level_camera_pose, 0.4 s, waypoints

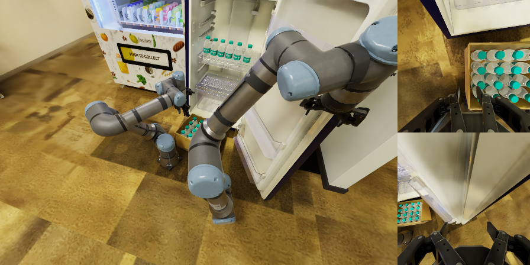R 395 368 392, 31 88 36, 77 -2 -63, 88. L -124 835 946, 0 100 0, 86 0 -50, 43. Camera 1095, 0 74 67, 100 0 0
R599592348531588536577498437088 L469709487500600500586500450043

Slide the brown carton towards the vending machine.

L469734486500600500586500450042
